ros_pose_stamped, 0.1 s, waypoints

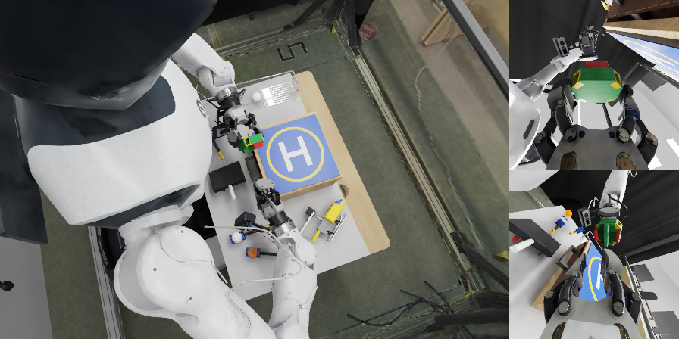R 219 -78 206, -15 99 -4, 54 11 84, 27. L 235 58 230, 13 -98 -13, 88 18 -45, 83. Camera 145 -257 1072, 8 25 -96, 95 -32 0
right_pose: {position: {x: 0.2188, y: -0.0776, z: 0.2056}, orientation: {x: -0.155, y: -0.705, z: -0.647, w: 0.245}}
right_gripper: {position: 0.0269}
left_pose: {position: {x: 0.2351, y: 0.0582, z: 0.2298}, orientation: {x: 0.350, y: 0.666, z: -0.537, w: 0.382}}
left_gripper: {position: 0.0826}

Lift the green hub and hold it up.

right_pose: {position: {x: 0.2212, y: -0.0659, z: 0.2113}, orientation: {x: -0.152, y: -0.679, z: -0.677, w: 0.240}}
right_gripper: {position: 0.0250}
left_pose: {position: {x: 0.2292, y: 0.0486, z: 0.2302}, orientation: {x: 0.323, y: 0.655, z: -0.556, w: 0.396}}
left_gripper: {position: 0.0415}
